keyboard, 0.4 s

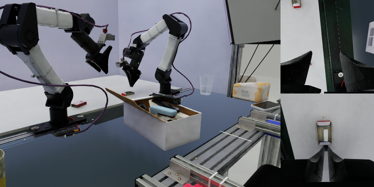R -54 272 1262, -39 87 -30, -64 -2 77, 10. L -170 141 975, 58 69 43, 59 0 -80, 70. Camera 331, 0 25 97, 100 0 0

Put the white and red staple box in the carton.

R> w1 x10 L> a96 f58 w7 k1 q17
